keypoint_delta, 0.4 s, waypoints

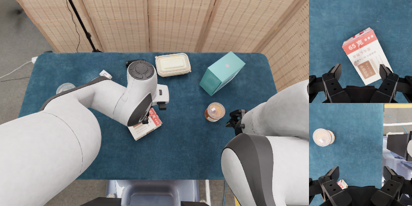R 242 533 92, 0 100 0, -3 0 -100, 85. L -38 706 248, -2 100 0, 5 0 -100, 72. Camera 843, 0 93 38, 100 0 0

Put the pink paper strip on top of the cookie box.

L503461502504500488503500513
